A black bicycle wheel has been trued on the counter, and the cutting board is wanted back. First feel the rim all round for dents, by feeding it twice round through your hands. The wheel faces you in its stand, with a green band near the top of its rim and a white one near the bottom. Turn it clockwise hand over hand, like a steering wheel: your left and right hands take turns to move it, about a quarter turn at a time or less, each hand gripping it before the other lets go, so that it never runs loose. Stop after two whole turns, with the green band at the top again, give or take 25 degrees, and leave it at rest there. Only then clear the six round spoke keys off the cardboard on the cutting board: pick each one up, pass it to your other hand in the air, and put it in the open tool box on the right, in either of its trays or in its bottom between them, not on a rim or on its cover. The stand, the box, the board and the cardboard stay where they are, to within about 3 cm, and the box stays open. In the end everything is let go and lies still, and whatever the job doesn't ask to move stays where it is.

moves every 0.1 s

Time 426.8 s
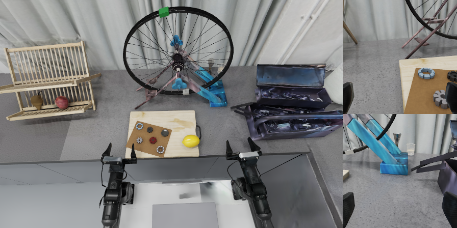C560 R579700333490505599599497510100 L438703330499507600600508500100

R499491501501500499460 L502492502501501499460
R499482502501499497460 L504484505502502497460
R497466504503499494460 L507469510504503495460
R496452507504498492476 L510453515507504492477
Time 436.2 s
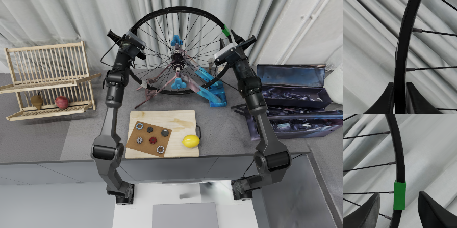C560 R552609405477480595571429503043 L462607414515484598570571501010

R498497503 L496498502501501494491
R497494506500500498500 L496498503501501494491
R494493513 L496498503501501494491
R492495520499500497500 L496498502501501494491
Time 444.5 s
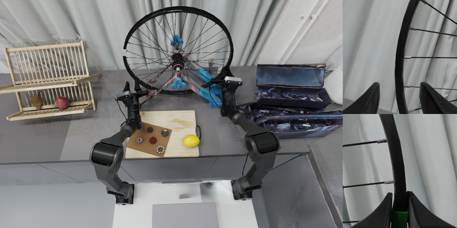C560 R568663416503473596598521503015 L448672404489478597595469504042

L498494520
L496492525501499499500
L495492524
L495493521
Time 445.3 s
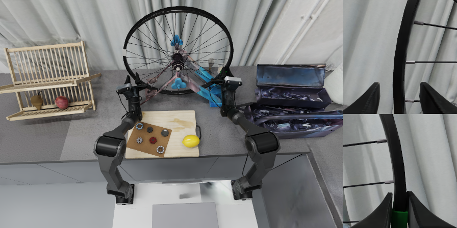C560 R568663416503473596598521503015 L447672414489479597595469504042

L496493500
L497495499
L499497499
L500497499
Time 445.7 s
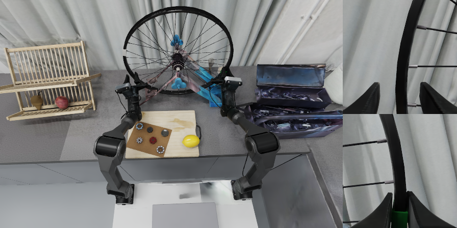C560 R568663416503473596598521503015 L446671414488478597595468505042

L500497499
L500498499
L500498499
hold
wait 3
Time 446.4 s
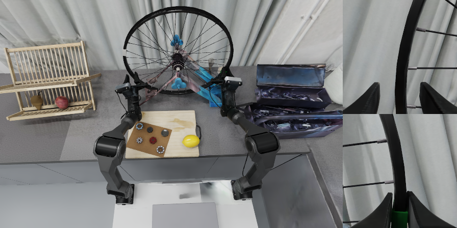C560 R568663416503473596598521503015 L446671414488478597595468505042

L500500500500500499460
L500500500500500499460
L500500500500500500474
L500500500500500499490
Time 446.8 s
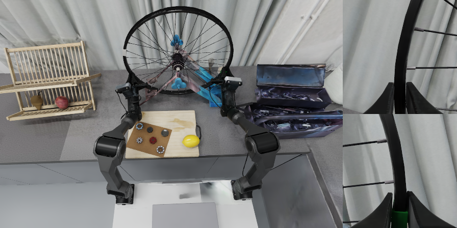C560 R568663416503473596598521503015 L447671414488478597595469505011

L499500500500500498490
L499500500500501498490
hold
hold
hold
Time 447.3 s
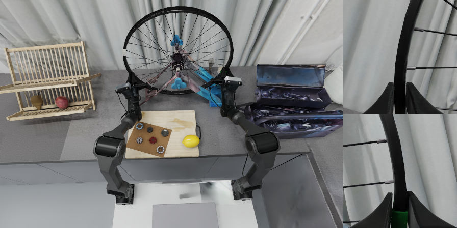C560 R568663416503473596598521503015 L447671414489478597595470504011

hold
R500500500500500500528
R500500501500500500528
R499500501500500500521
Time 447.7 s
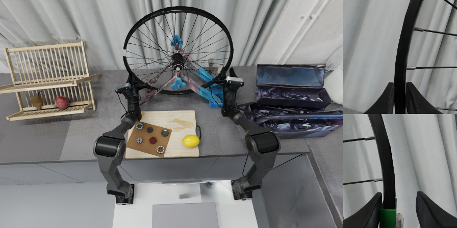C560 R571664416506474596598522500040 L447671414489478597595469504011

R492497500
R491497500
R491497500
R492497500
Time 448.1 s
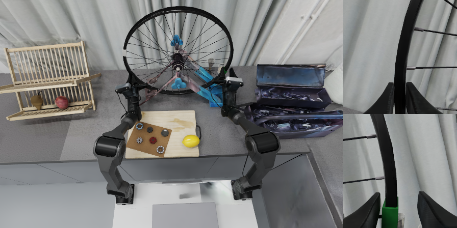C560 R570665416505474597598522501042 L447671414489478597595469504011

R494499492
R496502483
R498500471501499498500 L498491500501499503490
R499495463502499496500 L496483499501499507490
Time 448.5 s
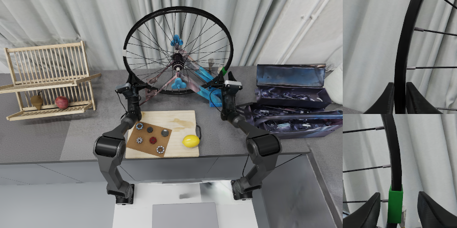C560 R569667411504476597598521501042 L447671414489479597595469504011

R501469466502499487500 L494469499501499514490
R500447472502499478500 L492456498501499520490
R498432481501499469500 L494443498501499525490
R496427487500500464500 L496435498502499529490
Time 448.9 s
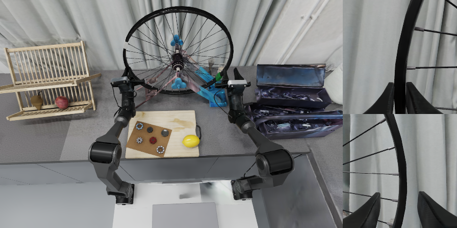C560 R568649402495472596600497504042 L444658414494478597599490503011

R488425494499501460500 L501432498502499530490
R482426499498502458500 L505431498502499530490
R478434503497503461500 L512432499502499530490
R477442506497503465500 L516434499502499529490
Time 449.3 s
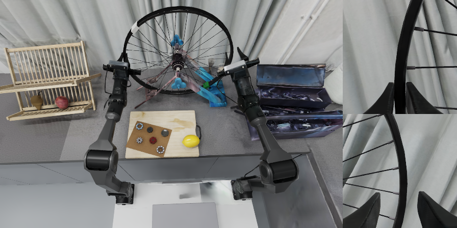C560 R561621401483474595588453503042 L446635413503478598596527502011

R478457508497502473500 L522438499502498528490
R480472511497501480500 L525441499502498527490
R484483512497501485500 L527448500501499525490
R486487512497501487500 L527456501501500521490
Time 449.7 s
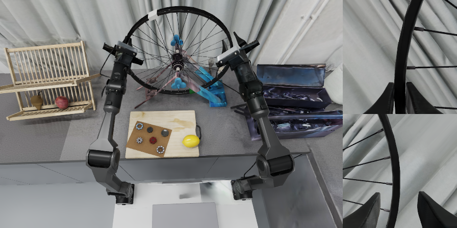C560 R554609403477478595574432502042 L456615413510481598581558503011

R491494509498500493500 L523468502501501516490
R495500506498500497500 L519476502501502512490
R498503504 L511486503501502505490
R499503504498499502500 L506492504
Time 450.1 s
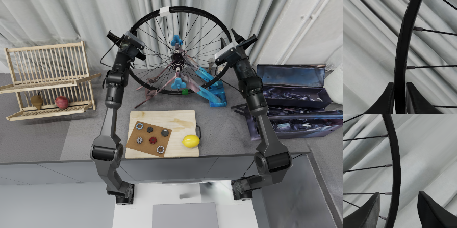C560 R552607404477480595568427501042 L462608413514485598571570500011

R499503504498499503500 L502496504502501498490
R499502503 L501497504502501497490
R500503503 L500498504502501496490
R500502502 L500498504502501497490
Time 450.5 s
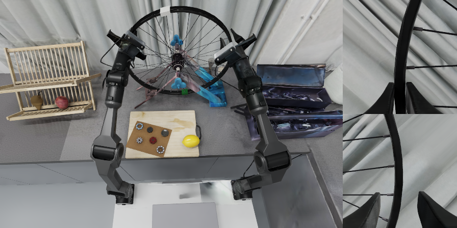C560 R552608404476481595569428502042 L462608413515485598571571500011

L501498504502501497490
L501498504502501497490
L500498504502501496490
L500498504502501497490
R499498505 L501498504502501496490
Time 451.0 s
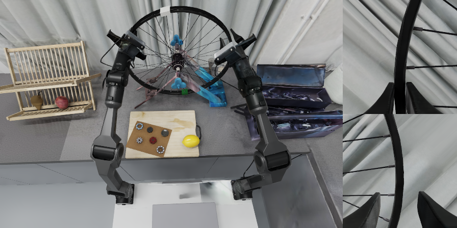C560 R552608405476481595570428503042 L462608413515485598571571500011

R498497511 L500498504502501497490
R496496518500500499500 L501498504502501496490
R494496524 L500498504502501497490
R494496522 L500498504502501497490
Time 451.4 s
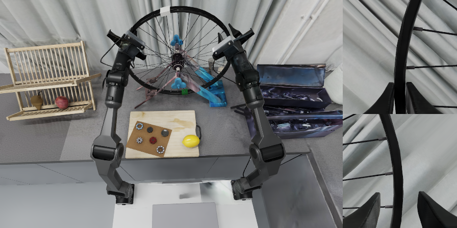C560 R550606411476481595571429503042 L462608413515485598571571500011

R494496518 L500498504502501497490
R496496509 L500498504502501497490
R498496501 L500498504502501497490
R499495497 L500498504502501497490
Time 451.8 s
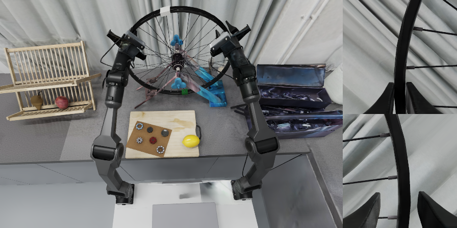C560 R549607416476482595570429504042 L462608413515485598571571500011

R499494495 L500498504502501497490
R499494495 L500498504502501497490
R499495495 L500498504502501497490
R500495496 L500498504502501497490
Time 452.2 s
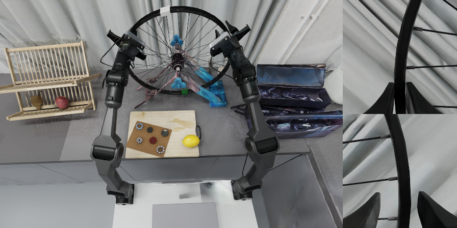C560 R549607416476482595570429505042 L462608413515485598571571500011

R500495496 L500498504502501497490
R501495496 L500498504502501497490
R501496497 L500498504502501497490
R501496497 L500498504502501497490
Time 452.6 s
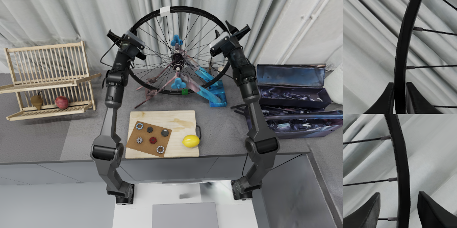C560 R549607416476482595570428504042 L462608413515485598571571500011

R501497498 L500498504502501497490
R501498499 L500498504502501497490
L500498504502501497490
L500498504502501497490
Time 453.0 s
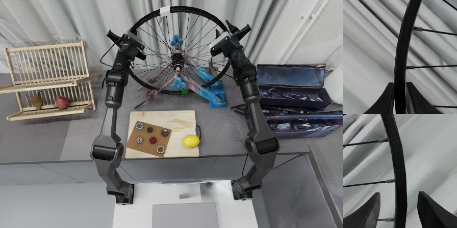C560 R549606415476481595570428504042 L462608413515485598571571500011

L500498504502501497490
R500501500500501500460 L500498504502501497490
R500500500500501500460 L500498504502501497490
R500500500500500500474 L500498504502501497490
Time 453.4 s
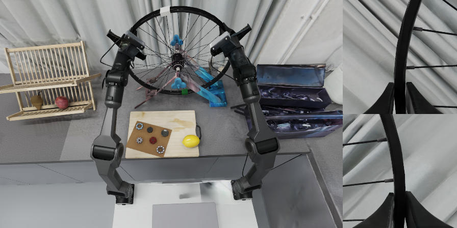C560 R549606415477481595570428503011 L462608413515485598571571500011

R499501500500500500489 L501498504502501497490
R499501500500500498489 L500498504502500497490
R499501500500500498489 L500497504502501497490
L501497503502501496490
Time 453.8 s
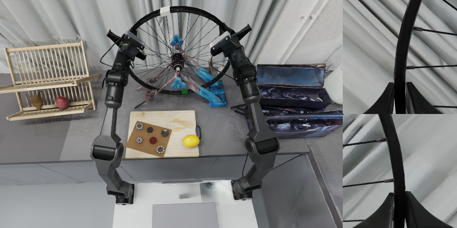C560 R549606415476481595570429503011 L462608413515485598571571500011

L500498504502501497490
L501498504502501497490
L501498504502501497490
L500498504502501497490
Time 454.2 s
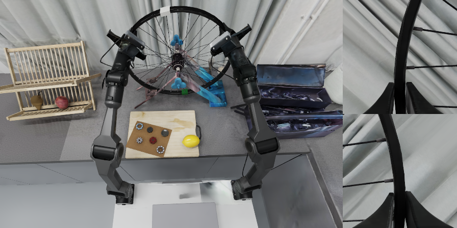C560 R549606415476481595570429503011 L462608413515485598571571500011

L500498503502501497490
L500498504502501497490
L501498504502501497490
L500498504502501497532
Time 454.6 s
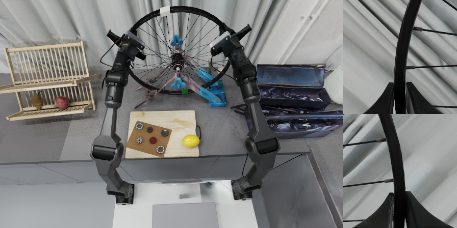C560 R549606415476481595570429503011 L462607413515485598572570500015

L500498504502501497532
L501499504502500499523
L502504503501499504505
L503506503499499505500
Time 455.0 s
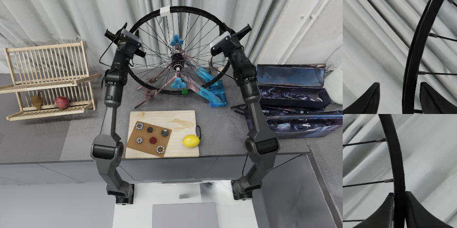C560 R549606415476481595570429503011 L460605414514481597577564501042

L503506502499499505500
L503506502499499505500
L501506494499499503500
L498507487
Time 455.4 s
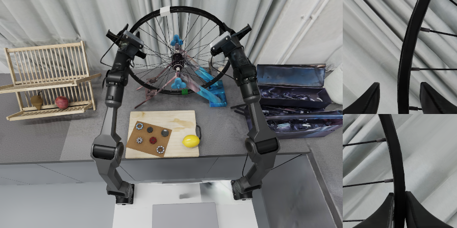C560 R549606415476481595570429503011 L461608414514483598573568501042

R506507501500501503490 L494507477500500498500
R512513501500501507490 L491502468503501495500
R521525501500500515490 L485515469503501486500
R527535501500500520490 L479531475502501479500
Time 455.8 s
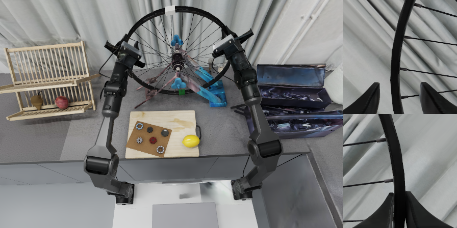C560 R553610415479478595577437503011 L459614405514482597577563501042

R532548502500500526490 L473548485501501472500
R534557502500500530490 L471557492500501468500
R530565503499499533490 L475564497501502464500
R526570503499499534490 L478567499501502462500
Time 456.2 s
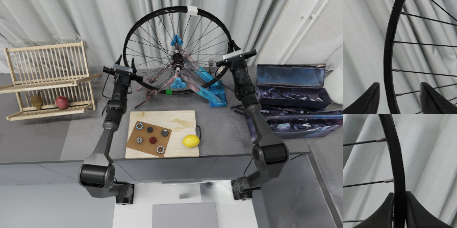C560 R564628416488473596594465502011 L451635401507479598594534501042

R519573503499498534490 L484568502501502460500
R514575503499498535490 L488568505501502460500
R506572503499498533490 L495562508500501465500
R501568503499499531490 L499556509500500471500
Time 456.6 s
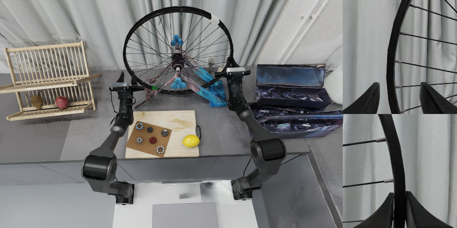C560 R569650416499472596600501502011 L447657402497476597600492501042

R498556503499499525490 L501544507500499478500
R498546502499499520490 L501535506500499483500
R498530502500499512490 L502529505500499488500
R499518501500499507490 L503526505500499490500
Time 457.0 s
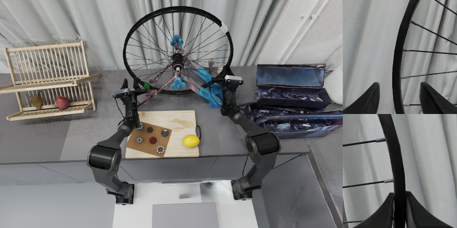C560 R569661416504473596598520501011 L447668403490477597596473504042

R500511501499499504490 L503519503500500494500
R500509501 L502511501500500497500
R500509501 L501504506
R500509501 L501501511
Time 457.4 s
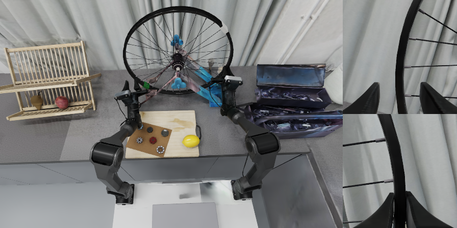C560 R569662416505473596598521501011 L447671404488476596595469505042

R500509501 L501498520
R500509501 L499495525
R500509501 L499496525
R500509501 L500497522
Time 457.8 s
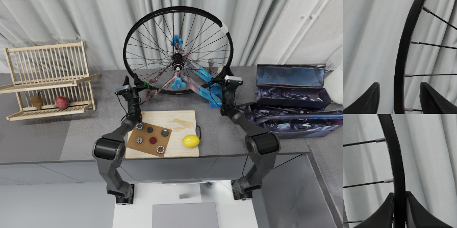C560 R569662416505473596598521501011 L446669411487476596595468505042

R501509501 L501499514
R500508501 L502500507499502502500
R500509501 L503500503
R500509501 L502499502
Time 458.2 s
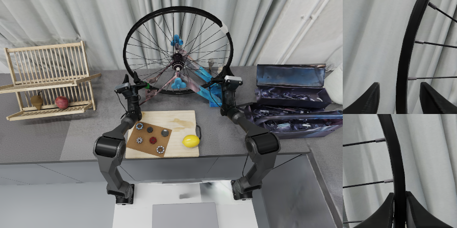C560 R569662416505473596598521501011 L446670413487477596595468505042

R500509501 L502500502
R500508501 L502499502
R500509501 L502499501
R500509501
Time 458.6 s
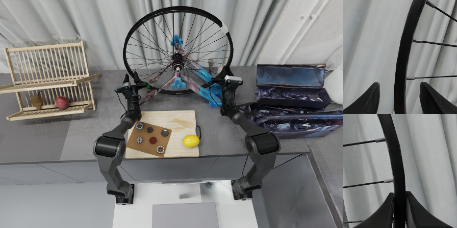C560 R569662416505473596598521501011 L446670414488477597595469504042

R501509501
R501509501
R500509501
R500509501 L500500500500500500460
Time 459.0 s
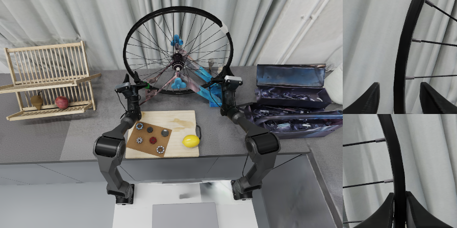C560 R569662416505473596598521501011 L446670414489477597595469504034

R500508501 L499500500500500500460
R501509501 L500500500500500500474
R500509501 L500500500500500500491
R500509501 L500500500500500500491
R500508501 L500500500500500499491
R500508501
R501509501
R500509501
R500509501
R500508501
R500509501
R500509501
R501509501
R501509501499499502532
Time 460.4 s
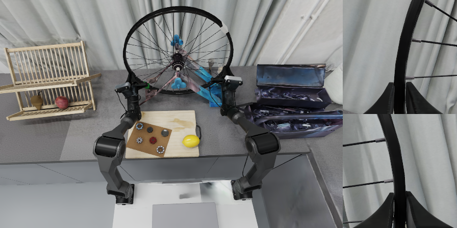C560 R569662416505473596598520501014 L446670414489477597595470504010

R500509501499499502532
R500508501500499502524
R500503501501499503505
R500501501501499503500
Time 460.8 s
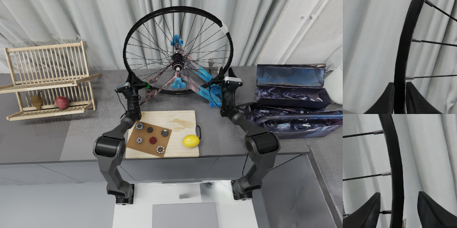C560 R569664416505474596598521501042 L446670414489477597595470504010

hold
hold
R500504493
R500507486
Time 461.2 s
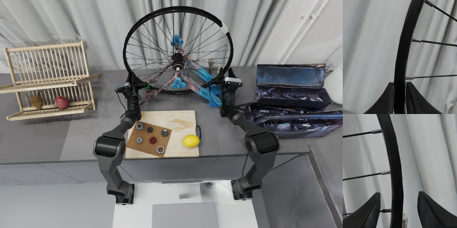C560 R569665415505473596598522501042 L446670414489477597595470504010

R499509474 L498492500500500504491
R497507466499498499500 L496485499500500507491
R498481468500498491500 L494470499500499514491
R500457474501498484500 L493458498500499520491
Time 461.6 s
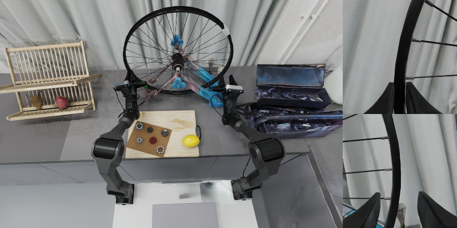C560 R569664406502474597598518503042 L445665414491477597597477504010

R500440481501499475500 L495446497500499525491
R500437487500500470500 L496439497500499528491
R494432493499501465500 L501435497500499530491
R489429496498502462500 L506434497500500530491
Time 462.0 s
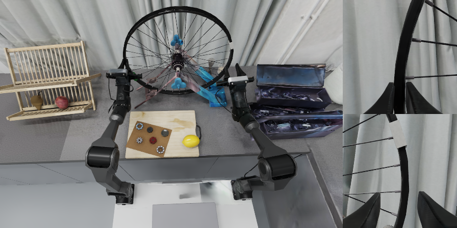C560 R567642401490472596599484505042 L444644414499476597599510504010

R482429500498503461500 L513436497500499529491
R478432503497503461500 L517438498500499528491
R477443505497502467500 L522442498499498528491
R476455507497501472500 L526445498499498527491
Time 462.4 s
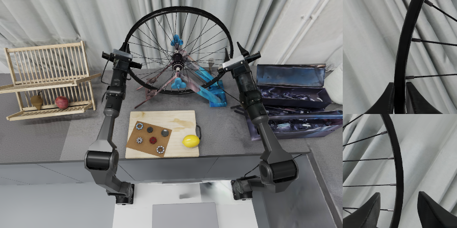C560 R559616401480475595583445503042 L452621413508478597588547503010

R479472511497501479500 L526453499499499524491
R482481512497501484500 L525461500499500520491
R484485511497500487500 L521472500499501515491
R486485508498500489500 L518480501499502511491
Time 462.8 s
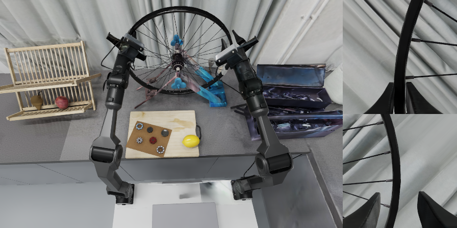C560 R553607403477479595569428501042 L462608413514481597573569502010

R490491505498499494500 L509490502499501504491
R493497503 L503496502
R495501502498499502500 L499500503499501497491
R496502502498499503500 L498502503499501497491
